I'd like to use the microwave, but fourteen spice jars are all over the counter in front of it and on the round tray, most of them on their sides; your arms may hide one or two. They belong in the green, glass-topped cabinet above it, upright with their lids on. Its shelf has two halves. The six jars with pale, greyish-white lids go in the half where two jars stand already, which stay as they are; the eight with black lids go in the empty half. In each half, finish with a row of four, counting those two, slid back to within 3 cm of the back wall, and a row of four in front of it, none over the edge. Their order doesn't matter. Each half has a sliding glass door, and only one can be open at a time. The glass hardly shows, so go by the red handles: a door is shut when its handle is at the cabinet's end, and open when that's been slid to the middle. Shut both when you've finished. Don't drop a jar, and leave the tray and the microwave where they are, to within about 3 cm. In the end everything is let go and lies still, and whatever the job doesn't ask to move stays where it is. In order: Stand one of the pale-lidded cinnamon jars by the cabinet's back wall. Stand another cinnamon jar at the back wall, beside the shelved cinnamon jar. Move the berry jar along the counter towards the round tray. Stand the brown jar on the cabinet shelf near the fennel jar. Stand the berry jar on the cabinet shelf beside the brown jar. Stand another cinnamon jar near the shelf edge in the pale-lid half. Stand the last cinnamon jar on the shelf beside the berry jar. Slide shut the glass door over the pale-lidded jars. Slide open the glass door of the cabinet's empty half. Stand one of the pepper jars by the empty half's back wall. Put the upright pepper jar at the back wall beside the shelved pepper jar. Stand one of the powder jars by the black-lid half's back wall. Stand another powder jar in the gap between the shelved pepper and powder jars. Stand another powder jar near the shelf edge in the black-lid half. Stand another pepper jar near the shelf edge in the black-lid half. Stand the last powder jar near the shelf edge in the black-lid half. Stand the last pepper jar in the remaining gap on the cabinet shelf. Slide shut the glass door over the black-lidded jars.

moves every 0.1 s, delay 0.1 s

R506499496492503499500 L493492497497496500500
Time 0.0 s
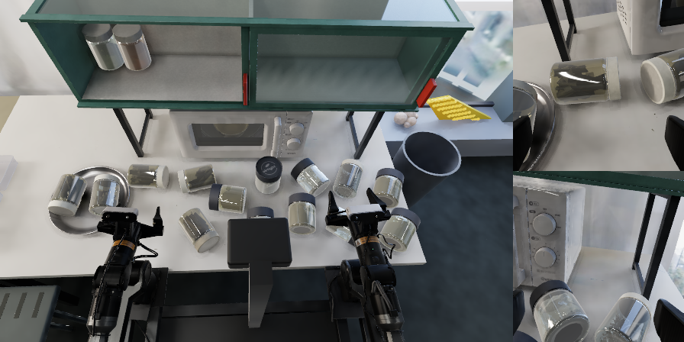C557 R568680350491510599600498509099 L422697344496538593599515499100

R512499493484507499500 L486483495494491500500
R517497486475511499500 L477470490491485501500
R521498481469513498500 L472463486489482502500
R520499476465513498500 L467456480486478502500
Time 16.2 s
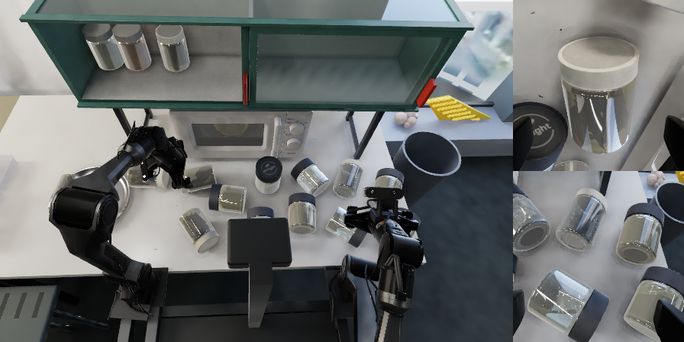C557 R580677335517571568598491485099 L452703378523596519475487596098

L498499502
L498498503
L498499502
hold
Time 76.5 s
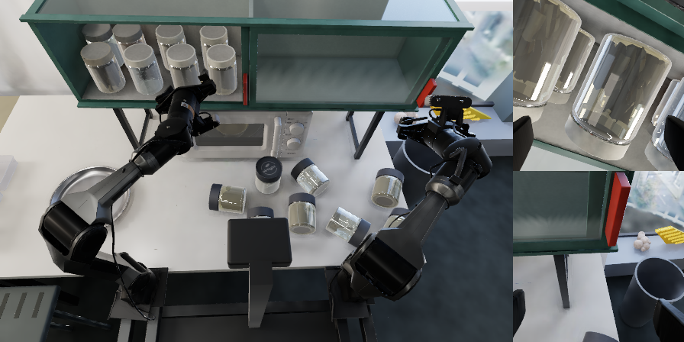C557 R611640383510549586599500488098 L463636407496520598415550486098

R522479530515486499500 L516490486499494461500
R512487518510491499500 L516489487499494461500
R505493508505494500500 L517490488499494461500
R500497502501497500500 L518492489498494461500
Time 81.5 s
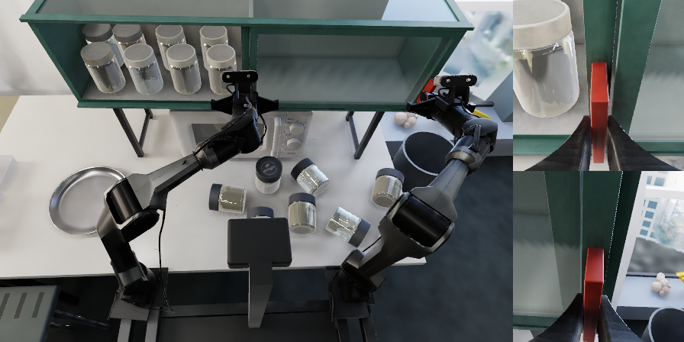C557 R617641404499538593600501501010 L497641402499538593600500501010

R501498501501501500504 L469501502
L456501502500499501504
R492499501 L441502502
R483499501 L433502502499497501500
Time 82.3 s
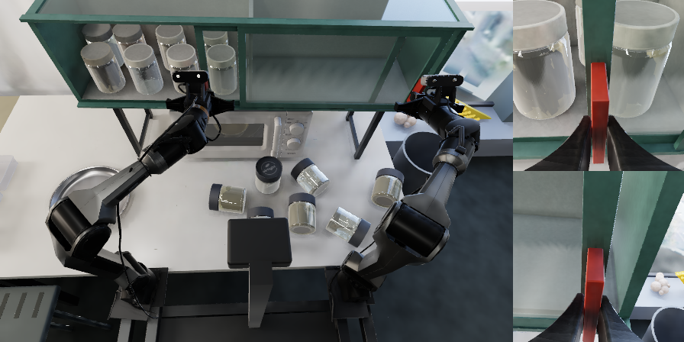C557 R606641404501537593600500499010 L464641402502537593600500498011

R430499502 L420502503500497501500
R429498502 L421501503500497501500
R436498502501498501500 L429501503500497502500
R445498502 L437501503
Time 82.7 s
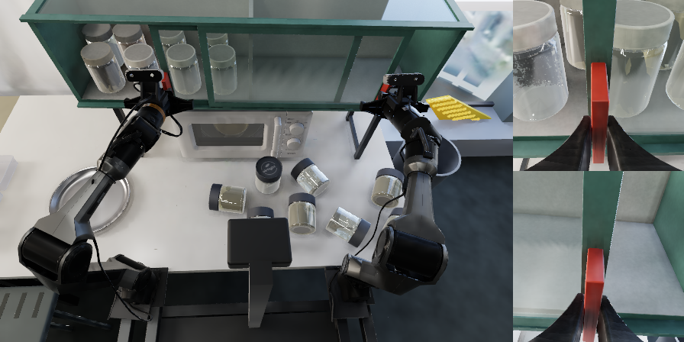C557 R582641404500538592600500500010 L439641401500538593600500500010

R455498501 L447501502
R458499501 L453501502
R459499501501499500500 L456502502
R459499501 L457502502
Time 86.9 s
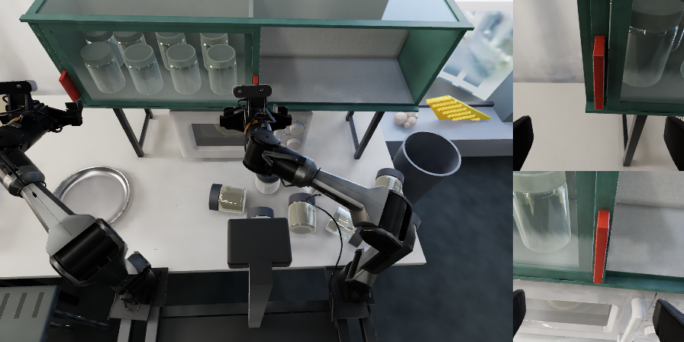C557 R502642383492549587600504507097 L385638379490545589599501511098

R501563451467491502500 L514536438486476495500
R501566451466491501500 L513537439489474496500
R503567452465493501500 L513536441494475497500
R505566453465495501500 L512535442497476499500
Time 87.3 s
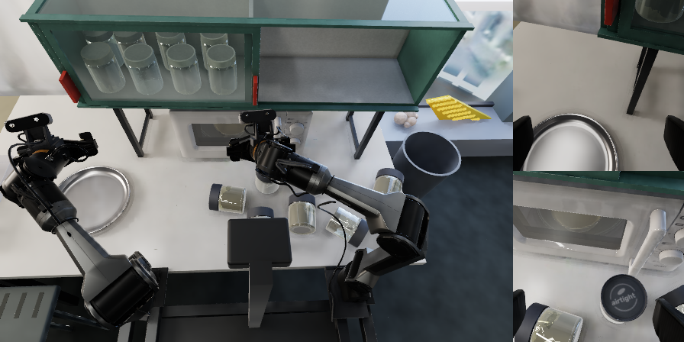C557 R504663368487578561599507513097 L392650357469558576593500537098

R505565453465497501500 L509531450501481499500
R504564453465498501500 L506526457504484499500
R504561454465500501500 L502514475504490501500
R503560455465501501500 L500506489502495500500
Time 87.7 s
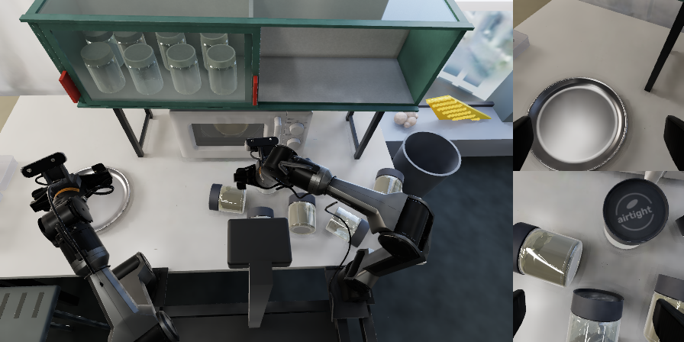C557 R508684353488596527599510510097 L397659342457556571585498553098

R503554459467502500500 L497500497501497501500
R502548463470503500500 L497498500
R499529476481502501500 L498498501
R498514486490501501500 L497498501
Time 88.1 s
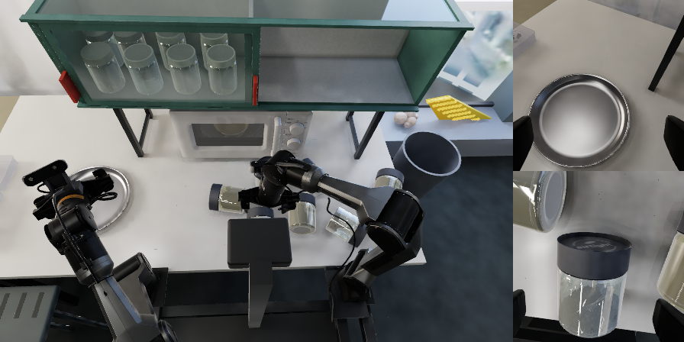C557 R511700343491599495600509503097 L397659341455556570584498555098

R496504494496500501500 L498499501
R497502497
R497501497
R496501497
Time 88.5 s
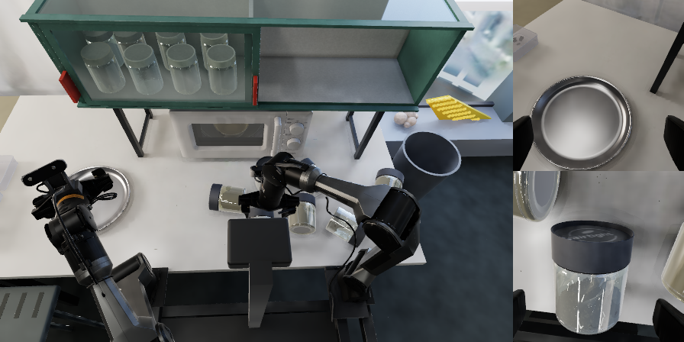C557 R511700342491599494600510503097 L396659341454555570583499555098

R497501498
R498501499
hold
hold
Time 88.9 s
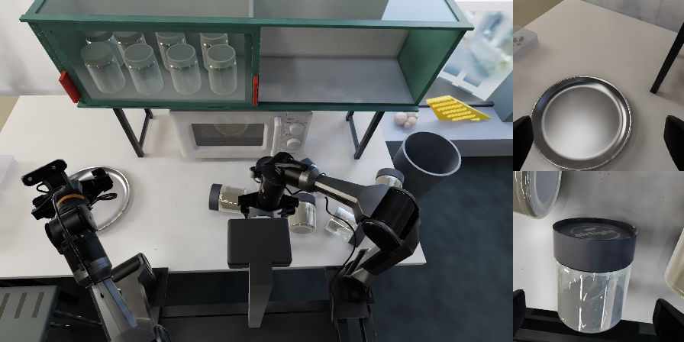C557 R510701341490599492599510503097 L396659341454555570583499555098

hold
hold
R497514501497499496500
R495528502494498492500
R495538500493497491500
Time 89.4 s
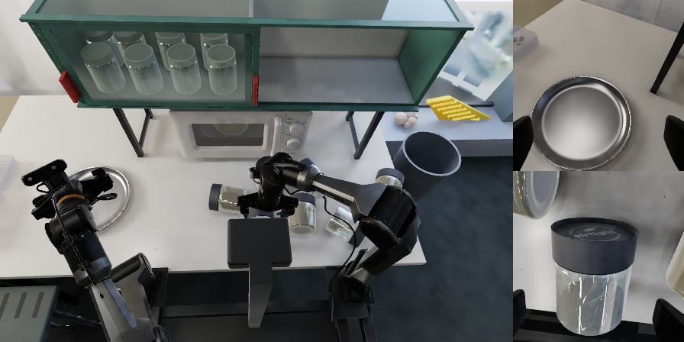C557 R510705342494599489600506502097 L396659341454555570583499555098

R495540497494497492500
R496535497498498496500
R496531496
R497524496
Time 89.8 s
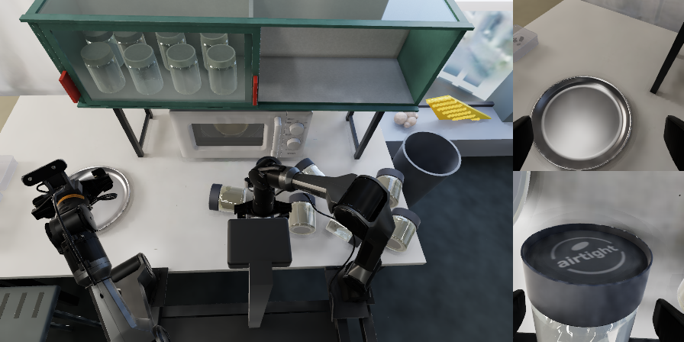C557 R510717341502599484600498504098 L396659341454555570583499555098

R498518497
R498509498
R498504498
R498502497
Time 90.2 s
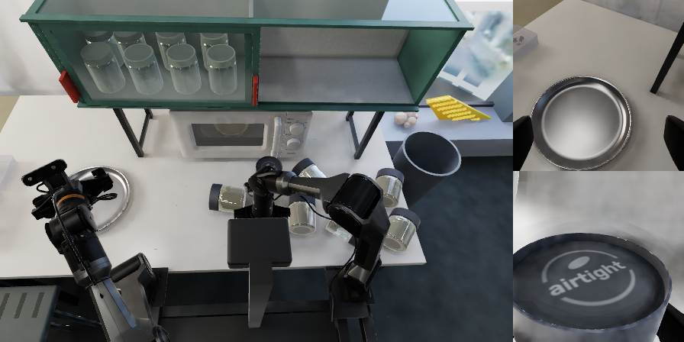C557 R509721341502599484600499504098 L396659341454555570583499555098

R499501497
R499501498
R499501498500499500460
R499501498500499500460
R500501498500499500460
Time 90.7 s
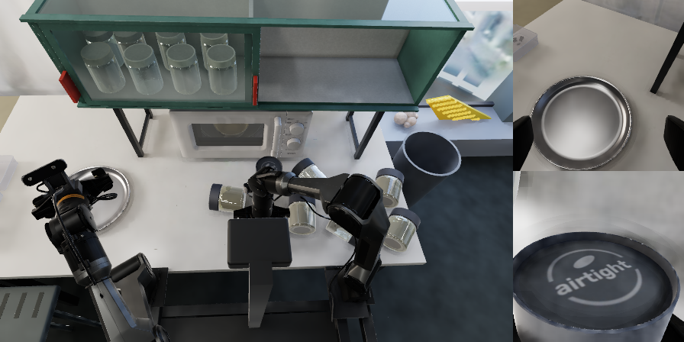C557 R509722340502599484600499504084 L396659341454555570583499555098

R500501499500500500460
R500495499500500500460
R500488499
R502475502501501501490
R503462505502502503490
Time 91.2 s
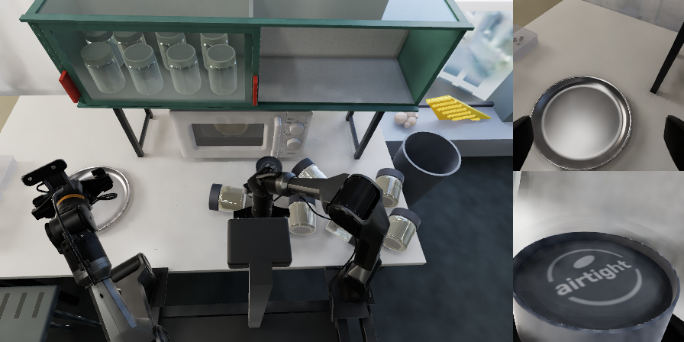C557 R509721339502599484600499505084 L396659341454555570583499555098

R504446519508502509490
R506438531513503514490
R508433542520502518490
R509431547524501519490
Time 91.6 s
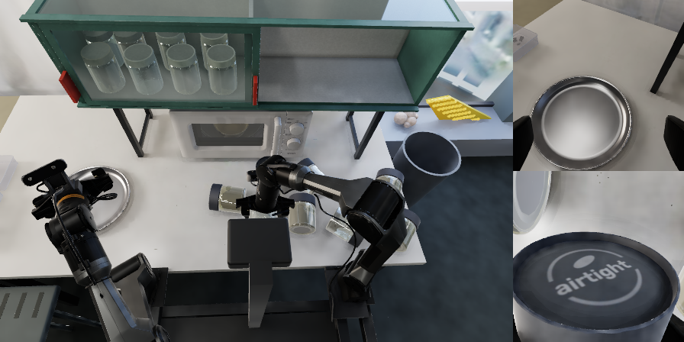C557 R510704346489599494599511503084 L396659341454555570583499555098

R510430550528499519490
R509429553531499518490
R509427554533499517490
R510426554534499515490
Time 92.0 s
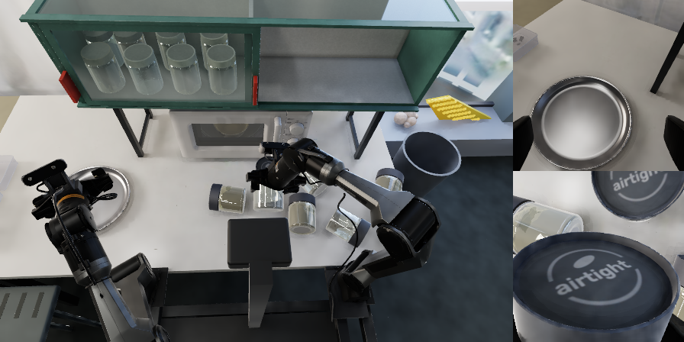C557 R513684360469593520595530510084 L396659341454555570583499555098

R511425553535499513490
R512423553536500512490
R513422552537501510490
R514421551537501508490
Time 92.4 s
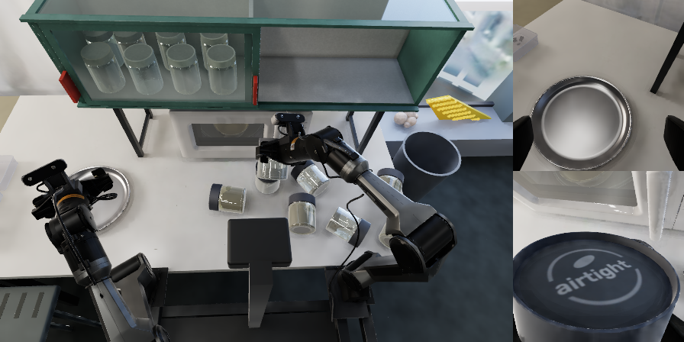C557 R516666376457576549590536523084 L396659341454555570583499555098

R513427545534502506490
R513433540531502505490
R510451526522502504490
R507465514514501503490
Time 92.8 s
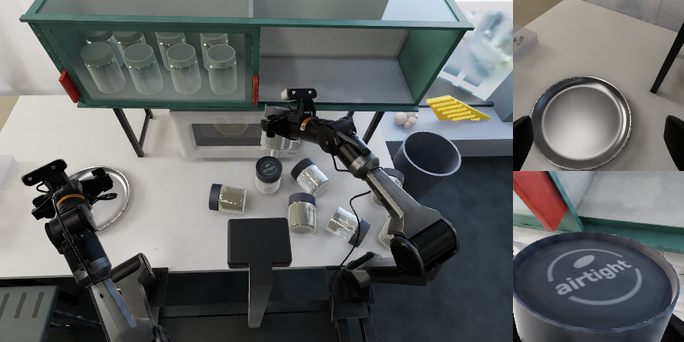C557 R518651389454557568589532532084 L396659341454555570583499555098

R504476506508501503490
R504479504506501503490
R504479504506502503490
R504479504506502503490
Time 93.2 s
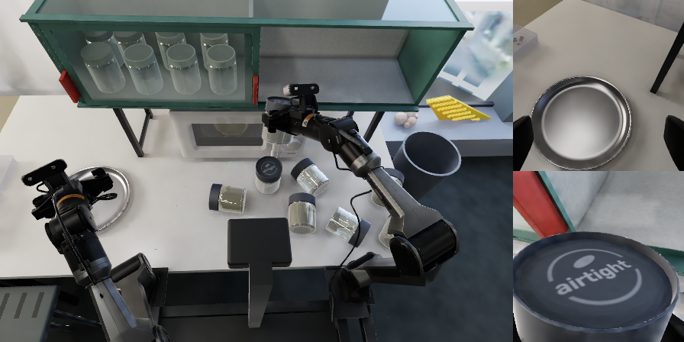C557 R518649390454556569589532533084 L396659341454555570583499555098

R503482503505501502490
R503487502504501502490
R502493501
R501498500
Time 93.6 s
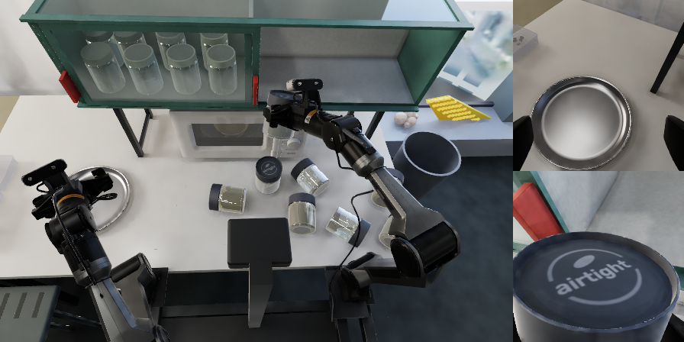C557 R519645391454551572588533534084 L396659341454555570583499555098

hold
hold
hold
R503489511506501499490
R506477522513502499490
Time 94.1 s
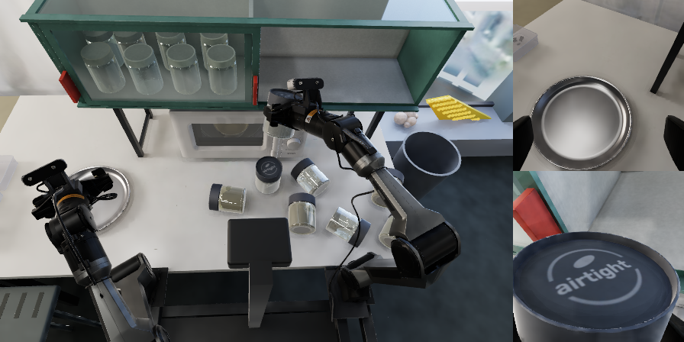C557 R519644391454550573588533534084 L396659341454555570583499555098

R509469536520503497490
R510468547523503495490
R510478559523504491490
R510486567522505489490
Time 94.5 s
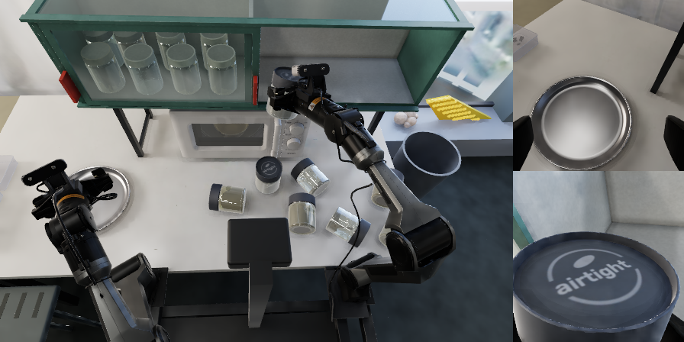C557 R522633405457532585590521537084 L396659341454555570583499555098

R507497574519505489490
R504504576516505489490
R497508574511504491490
R491510570507502494490
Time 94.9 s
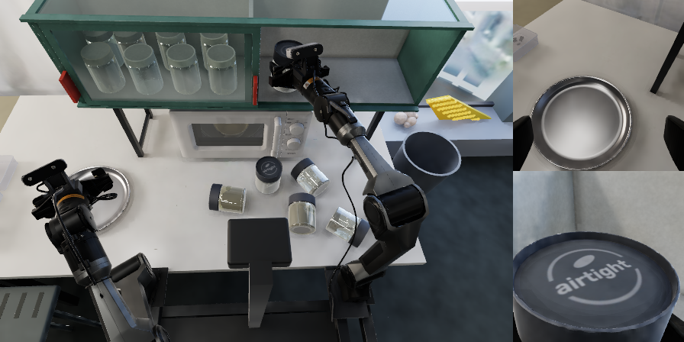C557 R523634430465519592594505535084 L396659341454555570583499555098

R487508558504500497490
R487507546
R489508533
R491511524
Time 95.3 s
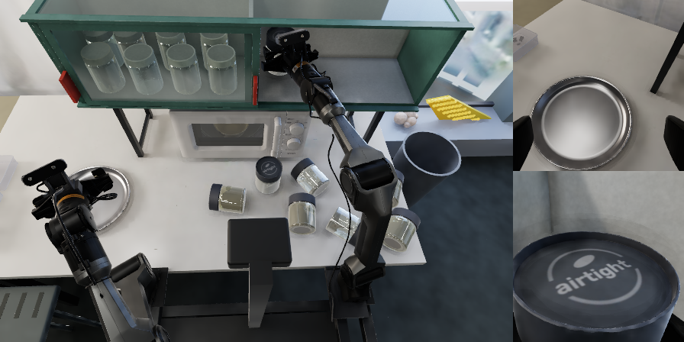C557 R518636448465516592594501535084 L396659341454555570583499555098

R494513514
R496514508
R498511504499500499506
R498506502
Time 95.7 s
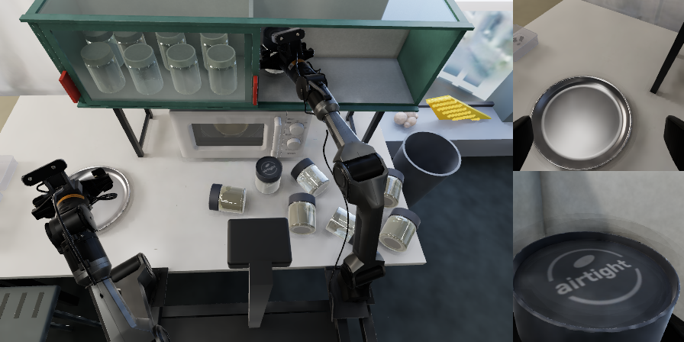C557 R517640451465517592594501535084 L396659341454555570583499555098

R498504502
R498505502
R498505501
R498505501499500500514
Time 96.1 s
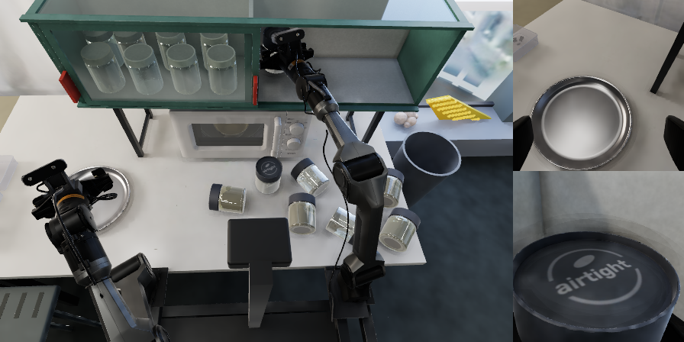C557 R517639451465516592594501535084 L396659341454555570583499555098

R498504501
R498505501499500500509
R498505500
R498506500
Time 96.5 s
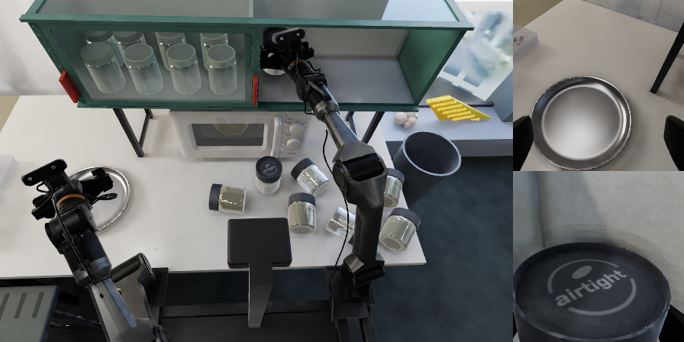C557 R517639451466515593594501534098 L396659341454555570583499555098

R498505500
R498505500
R499505500
R499504500
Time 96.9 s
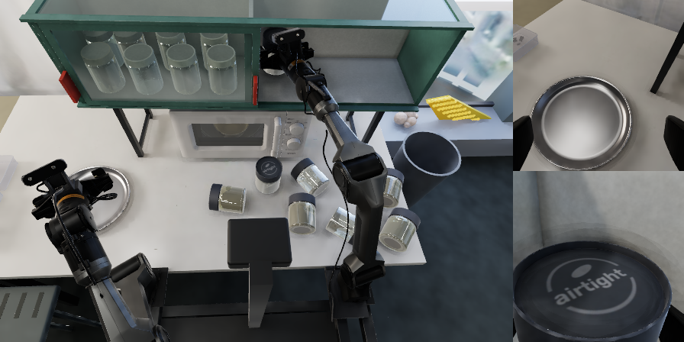C557 R517639451466516593594501534098 L396659341454555570583499555098

R500503500
R500503500
R500502500
R500502500
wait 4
R504498487
R508496474
R514492456502501499500
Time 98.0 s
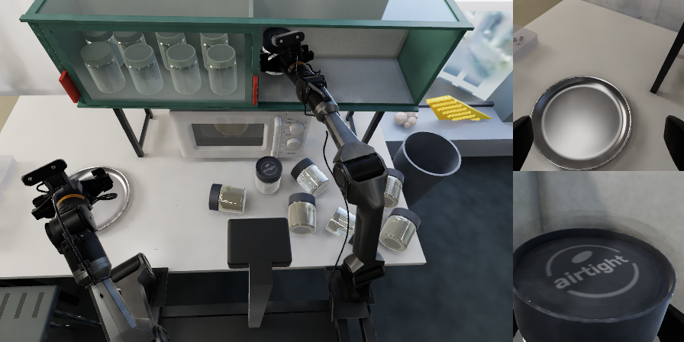C557 R519644448466521592594501534098 L396659341454555570583499555098

R518483444505501499500
R515487434508499495500
R511496430510497490500
R505509429511494486500
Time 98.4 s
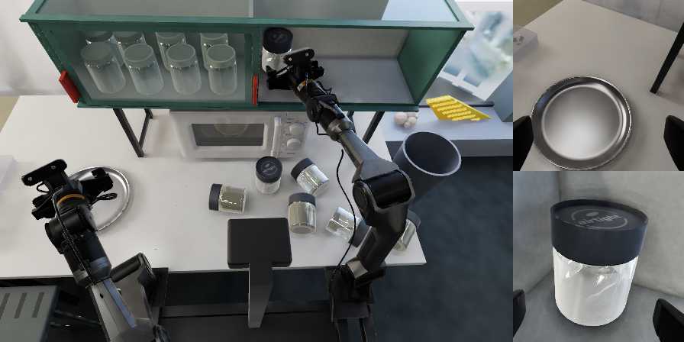C557 R524644428466519592593495535098 L396659341454555570583499555098

R502516429512492484500
R499518437512491486500
R498518445511491488500
R497517456509492492500
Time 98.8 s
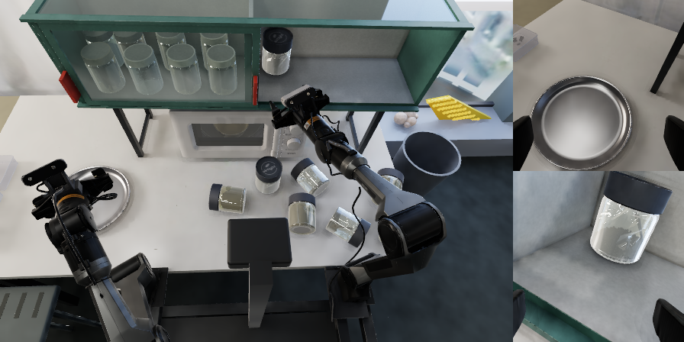C557 R526653406460518590587477543098 L396659341454555570583499555098

R497518463507493495500
R497522468504495499500
R497526469502495501500
R497533470499496503500
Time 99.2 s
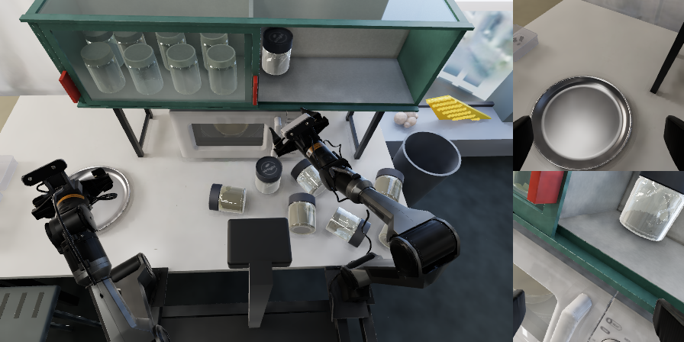C557 R525664393455518587583472549098 L396659341454555570583499555098

R498538471496497505500
R498549469491497508500
R499557468487499510500
R499561469485500509500
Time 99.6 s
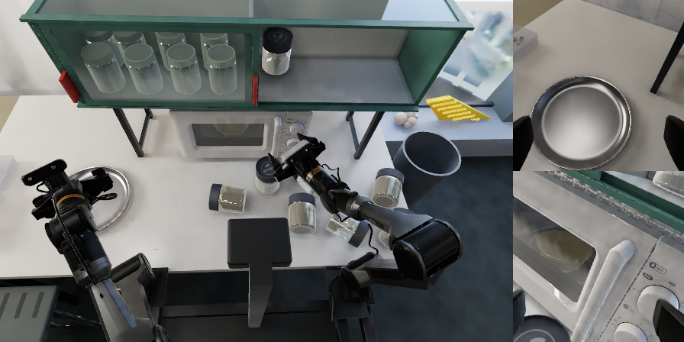C557 R525681382450525583581481555098 L396659341454555570583499555098

R500562471484500507500
R501551476486501506500
R501542480487502505500
R501530486491502504500
